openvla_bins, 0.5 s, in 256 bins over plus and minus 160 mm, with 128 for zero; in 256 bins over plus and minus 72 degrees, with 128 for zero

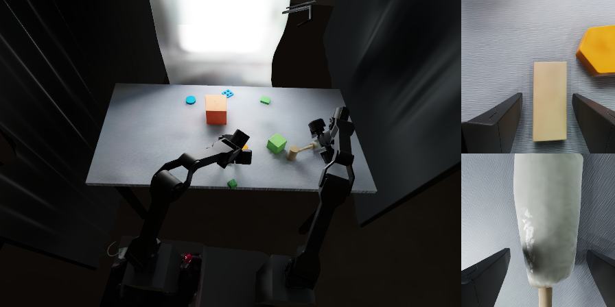R 385 -39 1101, -6 19 98, 35 92 -16, 69. L -7 12 1078, 2 2 100, 100 6 -2, 45. Camera 929, 3 -54 -84

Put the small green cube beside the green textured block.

119 121 63 127 129 113 204 131 132 76 128 143 154 156
